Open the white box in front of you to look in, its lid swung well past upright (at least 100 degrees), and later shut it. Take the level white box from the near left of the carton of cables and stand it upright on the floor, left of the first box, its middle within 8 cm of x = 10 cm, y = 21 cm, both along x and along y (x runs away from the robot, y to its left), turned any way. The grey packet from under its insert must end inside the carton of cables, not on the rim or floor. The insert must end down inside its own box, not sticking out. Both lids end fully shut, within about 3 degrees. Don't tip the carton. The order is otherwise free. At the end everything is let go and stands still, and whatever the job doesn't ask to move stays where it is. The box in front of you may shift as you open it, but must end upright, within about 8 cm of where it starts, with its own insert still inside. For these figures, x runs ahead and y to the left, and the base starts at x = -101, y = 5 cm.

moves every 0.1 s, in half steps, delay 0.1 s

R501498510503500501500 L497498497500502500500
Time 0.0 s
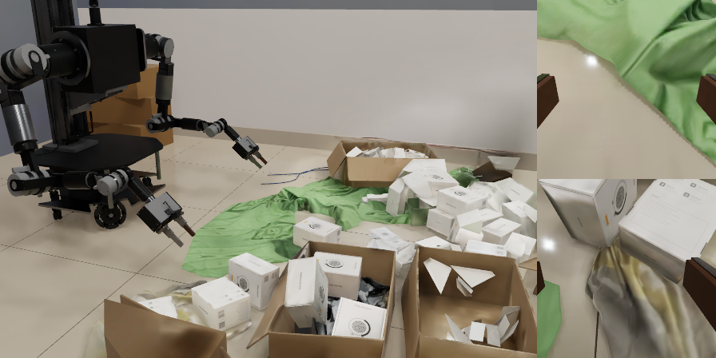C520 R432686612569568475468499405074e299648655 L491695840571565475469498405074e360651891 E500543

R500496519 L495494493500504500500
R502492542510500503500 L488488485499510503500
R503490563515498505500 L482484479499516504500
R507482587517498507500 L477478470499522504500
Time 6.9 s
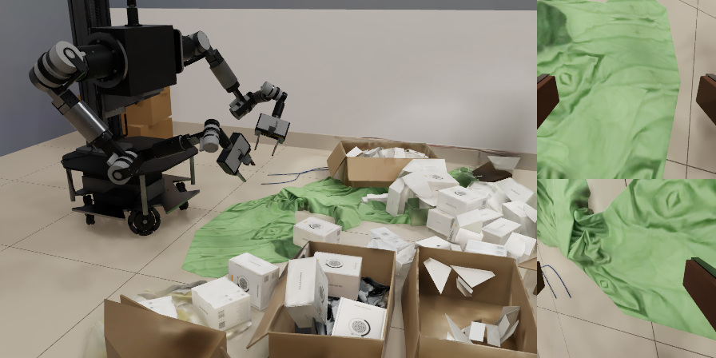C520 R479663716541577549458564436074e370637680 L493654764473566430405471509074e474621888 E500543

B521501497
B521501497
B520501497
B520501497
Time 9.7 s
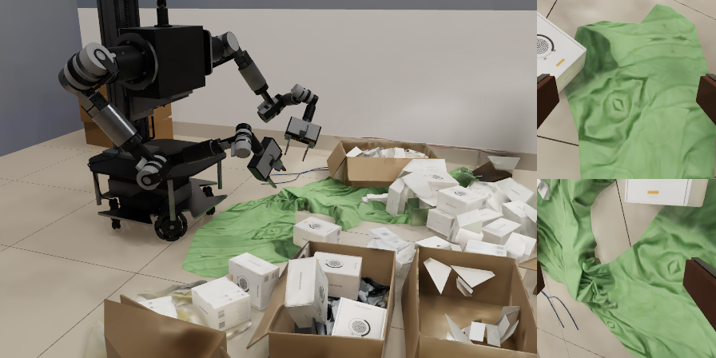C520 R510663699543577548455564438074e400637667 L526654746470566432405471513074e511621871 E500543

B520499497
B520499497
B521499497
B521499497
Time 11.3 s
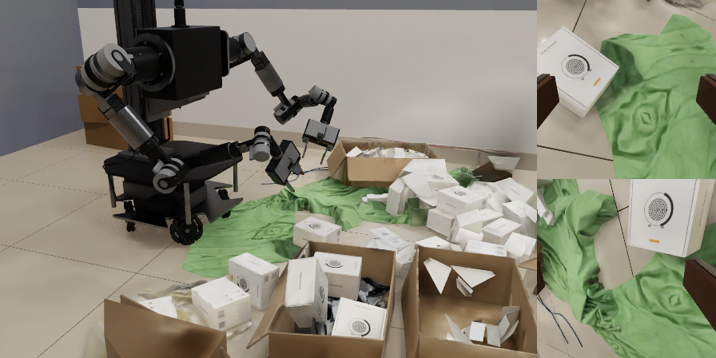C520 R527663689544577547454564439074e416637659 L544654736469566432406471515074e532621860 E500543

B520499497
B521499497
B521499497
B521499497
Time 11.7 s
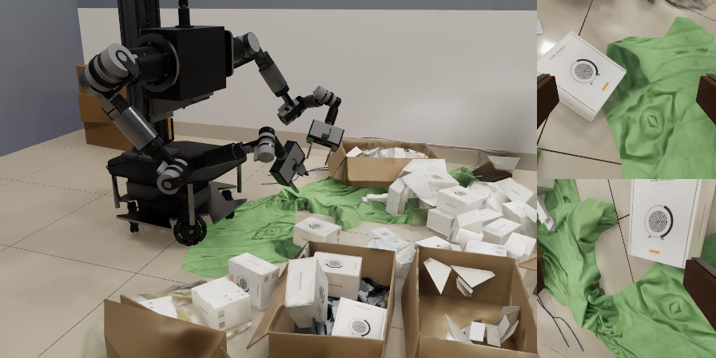C520 R531663686544577547454564439074e420637657 L548654733468566432406471515074e537621857 E500543

B521499497
B521499497
B521499497
B521499497
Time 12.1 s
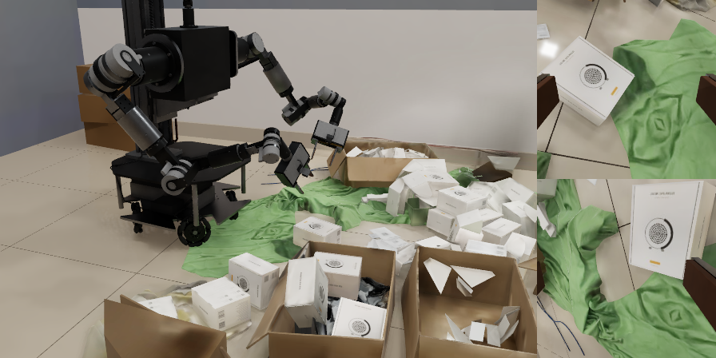C520 R535663683545577546453564439074e424637654 L553654730468566433406471516074e542621855 E500543

B521499497
B516499498
B511499499
B506498499
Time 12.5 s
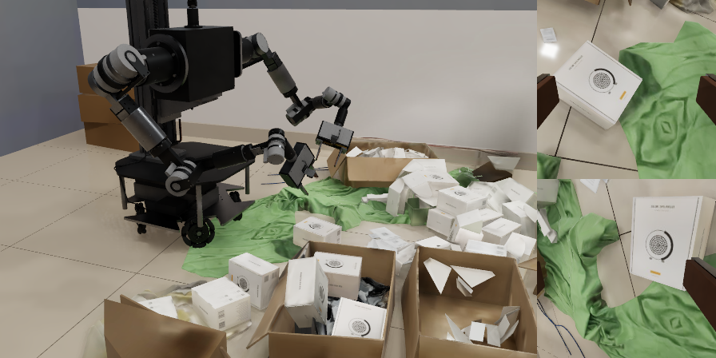C520 R539663681545577546453564439074e428637653 L557654727468566433406471516074e546621852 E500543

hold
hold
hold
R500514500e499514498 L500514500e500514500
R500528500e499528498 L500528500e500528500
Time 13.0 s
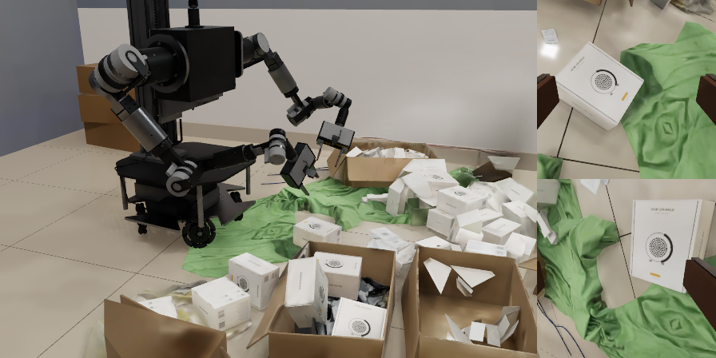C520 R540663680545577546453564439074e429638652 L558655727468566433406471516074e547621852 E500543

R500536500e500536500 L500536500e500536500
R500536500e500536500 L500536500e500536500
R500536500e500536500 L500538500e500536500
R500536500e500536500 L500538500e500536500
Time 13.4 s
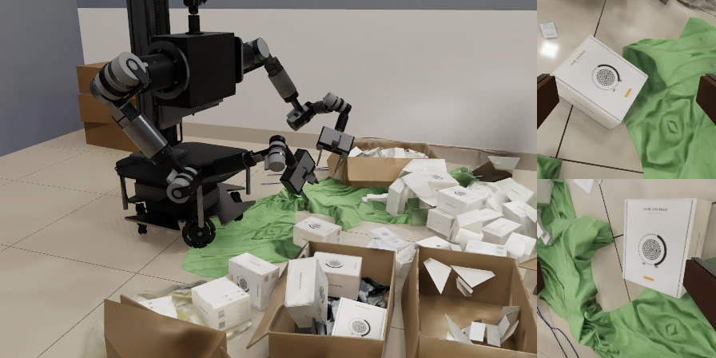C520 R540669680545577546453564439074e429644652 L558661727468566433406471516074e547627852 E500543

R500536500e500536500 L500536500e500536500
R500536500e500536500 L500536500e500536500
R500536500e500536500 L500536500e500536500
R500536500e500536500 L500536500e500538500
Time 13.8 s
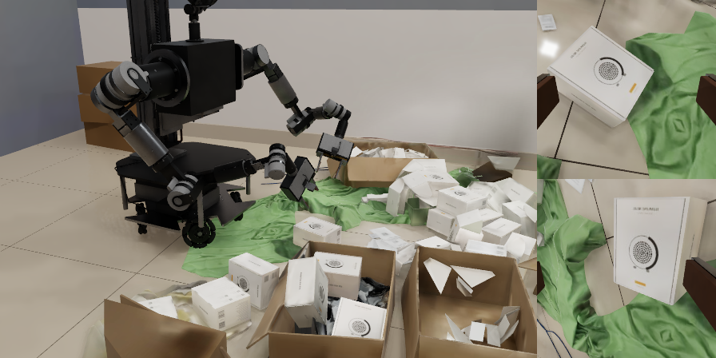C520 R540676680545577546453564439074e429651652 L558668727468566433406471516074e547634852 E500543

R500538500e500536500 L500536500e500538500
R500526500e500524500 L500524500e500524500
R500512500e500512500 L500512500e500512500
R500506500e502506499 L500506500e501506502
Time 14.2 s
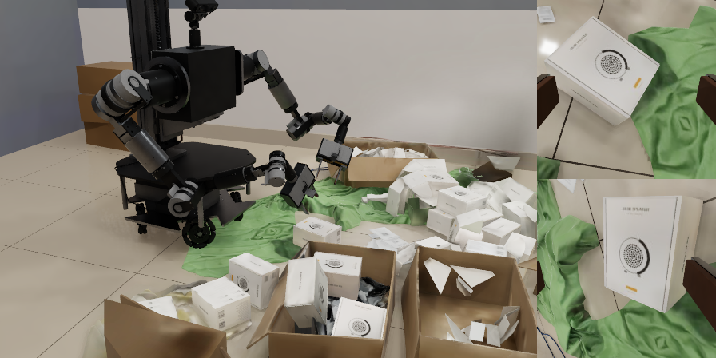C520 R540682680545576546453564439074e429656652 L558674727468566433406471517074e547640851 E500543

R500506500e503508501 L500506500e501508502
R500506500e503510501 L501508502e501510502
R500508500e503512501 L500508500e503510501
R500508500e503514501 L500506500e505510502
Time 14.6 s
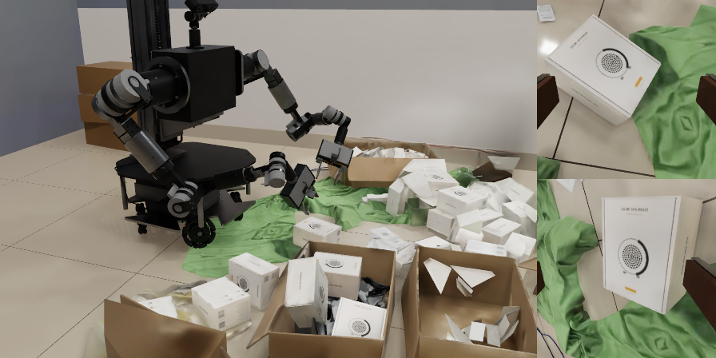C520 R540683680545577546453564439074e429656652 L558675727468566433406471517074e547640851 E500543

R500508500e501510502 L500508500e501510502
R500506500e500508500 L500506500e500508500
R500506500e502508499 L500506500e501508502
R500506500e503510501 L500506500e503508501
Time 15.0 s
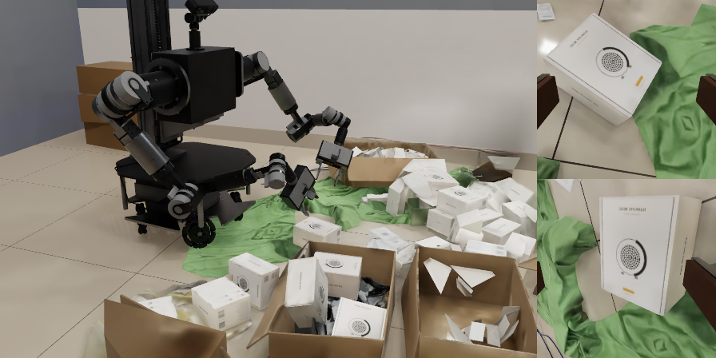C520 R540684680545576546453564440074e429658652 L558676727468566433406471517074e547642851 E500543

R500506500e503512501 L500506500e504510503
R498508501e503514501 L500506500e504510503
R500508500e501510502 L501508502e501510502
R500506500e501506502 L500506500e500506500
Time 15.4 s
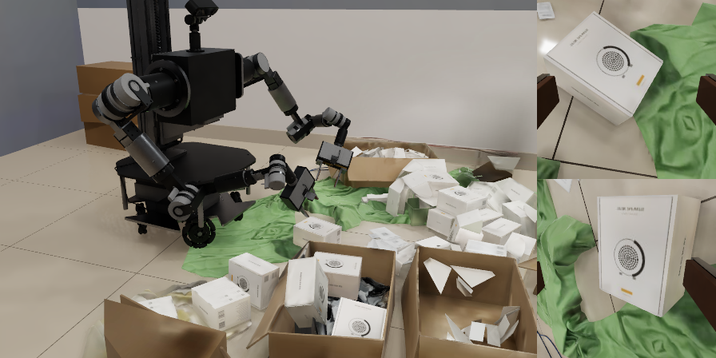C520 R540685680545576546453564439074e429659652 L558677727468566433406471517074e547643851 E500543

R500506500e500508500 L500506500e500508500
R500506500e502510499 L500506500e503508501
R500508500e503512501 L500508500e504510503
R500508500e504514503 L500508500e504510503
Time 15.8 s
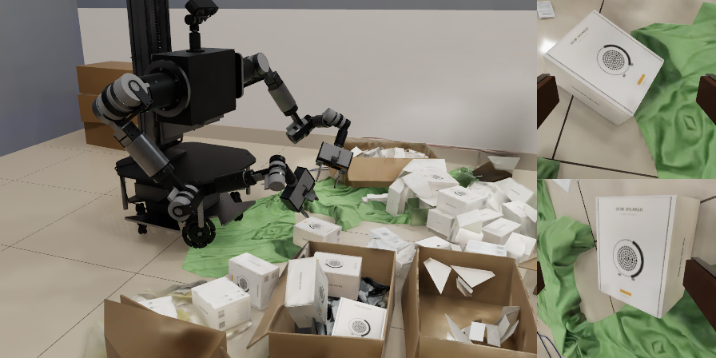C520 R540686680545577546453564439074e429659651 L558678727468566433406471517074e547643851 E500543

R500508500e501510502 L500508500e501508502
Re500504500 Le500504500
Re500504500 Le500504500
Re500504500 Le500502500
Re500504500 Le501502502
Re501502502 Le501502502
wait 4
B506497500
B509494499
B513492499
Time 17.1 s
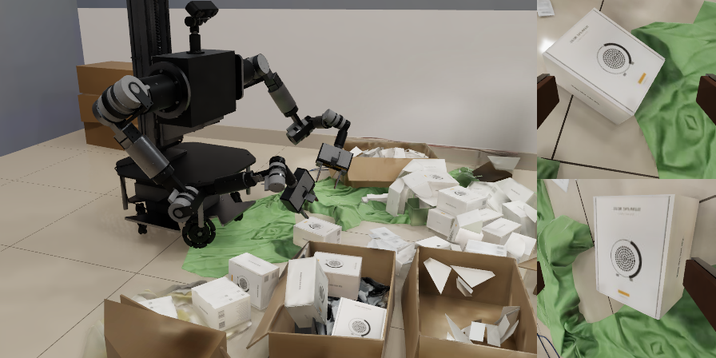C520 R540687680545576546453564439074e429661651 L558679727468566433406471517074e547644851 E500543

B515490499
B516490499
B517489499
B517489498
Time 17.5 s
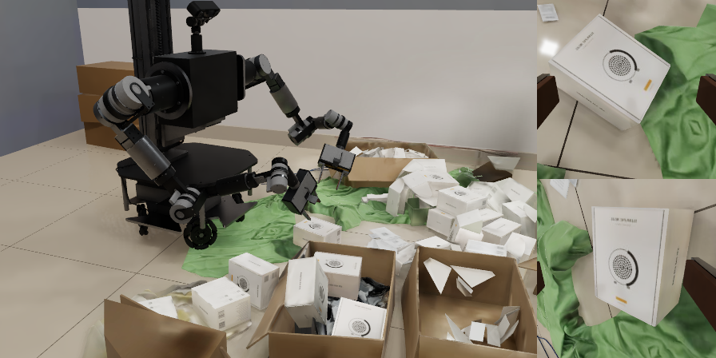C520 R542687677545576546453564439074e431661648 L560679723467566433406471517074e550644848 E500543

B517489498
B513492499
B509494499
B505497499
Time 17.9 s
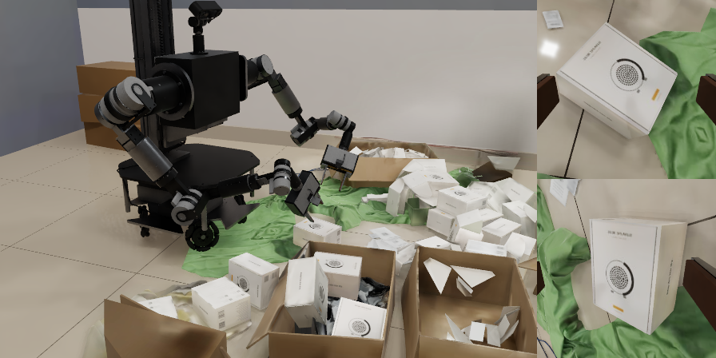C520 R544687673545576546453564440074e433661645 L562679719467566433406471517074e552644844 E500543

hold
hold
hold
hold
R504504503500500500460 L494504501
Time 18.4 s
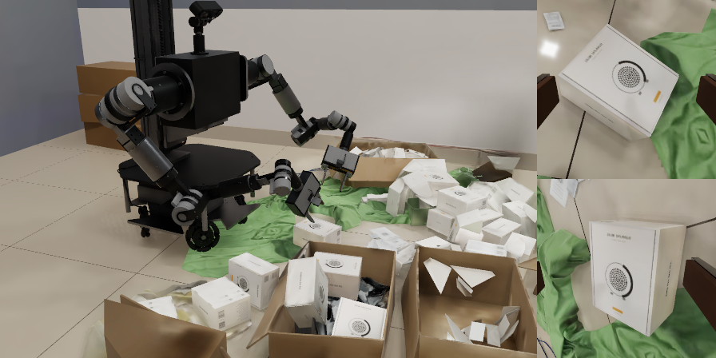C520 R545687672545576546453564440074e433661644 L563679719467566433406471517074e552645843 E500543

R509508504500498500460 L487508500
R516516510500498500460e509502473 L469520500501498502500
R524520513500500500466e512500470 L455528500
R532530515500500500482 L436538501500496500500
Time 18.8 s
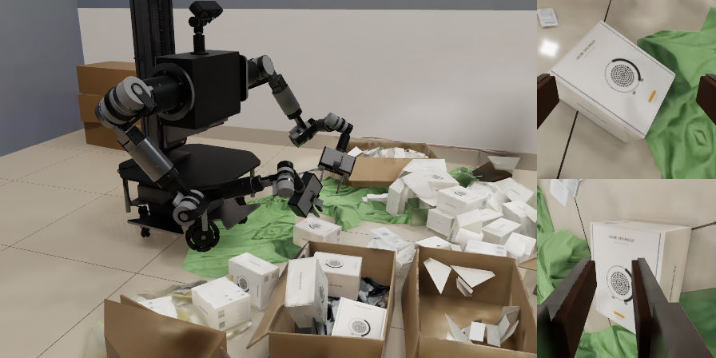C520 R547689674545576546453564439009e435660642 L558681718468567433406471516074e550647844 E500543

R540538522 L420546502
R546544529 L410554503501496502500
R555548533e539478485 L403558502
R551544530e541476479 L405554503499496503500
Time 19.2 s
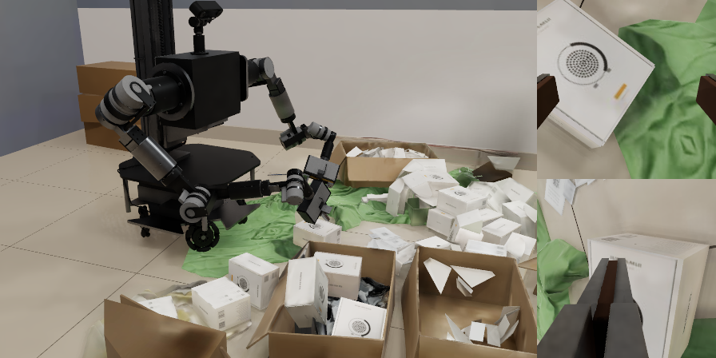C520 R557698679545576547453565440000e440657641 L541691718470567432405471513074e539655848 E500543

R542540521 L416548502
R533530521 L431540501500498500500
R527524518 L445532501500496500500
R519516511 L462522501
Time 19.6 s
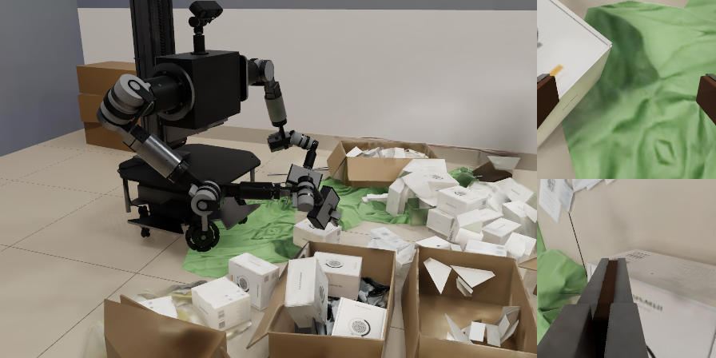C520 R566706684545576546453564439000e448652640 L525701718472566431405471511074e525663850 E500543

R510508506e513494485 L478512500e491504504
R505504502e507498483 L489506501e502500504
R503502496 L496502502
hold
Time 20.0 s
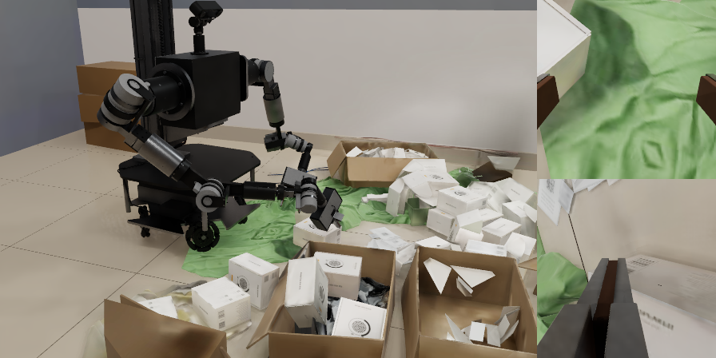C520 R568707685545576547453564439000e450650638 L521703719472566430405470510074e521664852 E500543

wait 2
R501508502 L502510499
R500514504 L501518497
R501526506 L500528496
R501536506 L500538496
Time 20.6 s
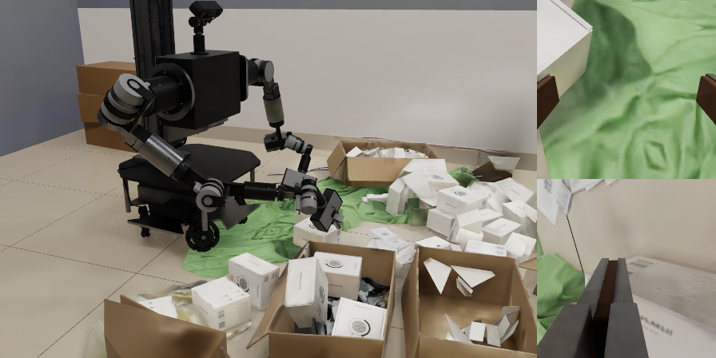C520 R568710686545576547453564440000e451649639 L521705718472566430405470510074e521664851 E500543

R499536507 L500540496
R500536509 L501540493
R498524510e503500492 L503530492
R494512510e498506487 L504520494
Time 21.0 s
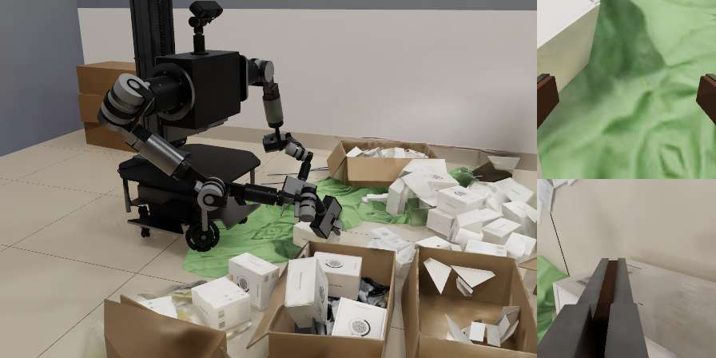C520 R568717688545576547453565440000e451649640 L521713717472566430405470510074e520665850 E500543

R493508504 L506508495
R493504504 L508502494
R495502503 L506502495
R497502504 L504500498
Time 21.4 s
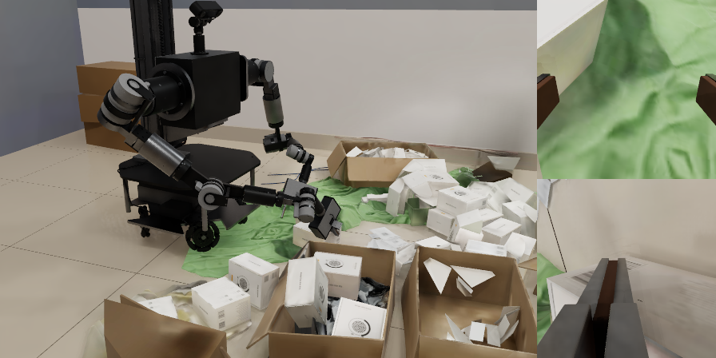C520 R567718688545576546454565439000e451650638 L522715716472566431405470510074e520665849 E500543

R499502503
hold
hold
hold
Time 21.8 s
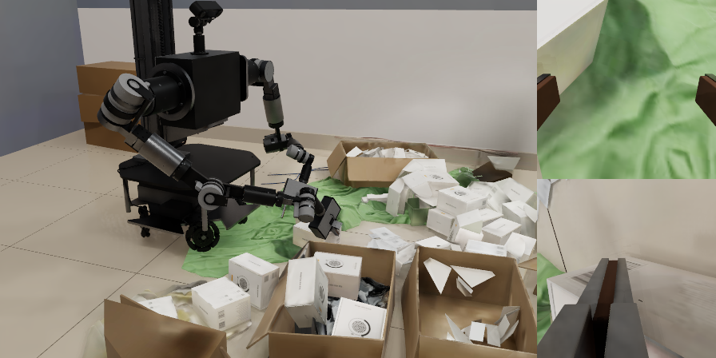C520 R567718688545576546454565439000e451650638 L522715716471566431405470510073e520665849 E500543

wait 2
L502492499
L503484501498502496500
L504478503495510489500
L504476504494516483500
L509478504492520479500
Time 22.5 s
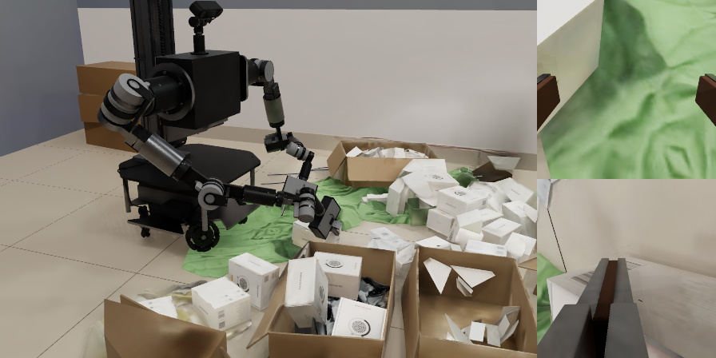C520 R567718688545576546454565439000e451650638 L522711716471566431404475516073e522664850 E500543

L511478504490522476500
Re502502486 L511478504490520476500e514492506
Re501502484 L513480503491520478500e511494504
L511480504491522478500
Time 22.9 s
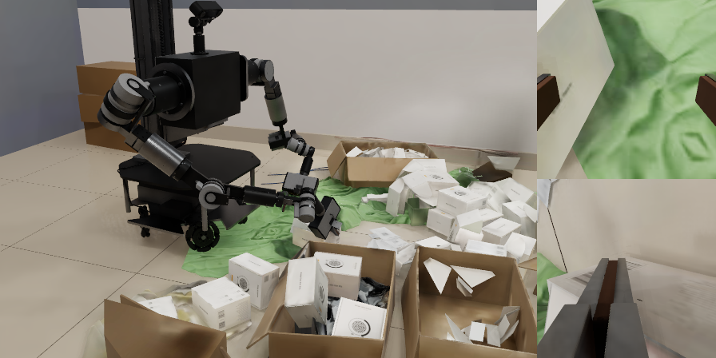C520 R567718689545576546453565439000e451650637 L523706717471566431406493532073e527661851 E500543

L511478504491522478500
L511478504489522479500
L512478501489520479500e510494502
L513480500490520476500e505498497
